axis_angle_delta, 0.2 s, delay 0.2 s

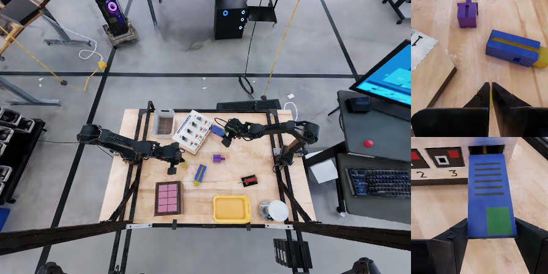R 159 -100 72, 32 54 -78, 87 -50 0, 44. L -28 148 94, -1 -66 -75, -100 1 0, 0. Camera -296 20 1054, 40 0 -91, 1 -100 0

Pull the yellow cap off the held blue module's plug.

right position: 0.5 0.8 0.2; rotation: -0.48 -0.46 -0.75 0.3; gripper: 3.0
left position: 0.0 0.0 0.0
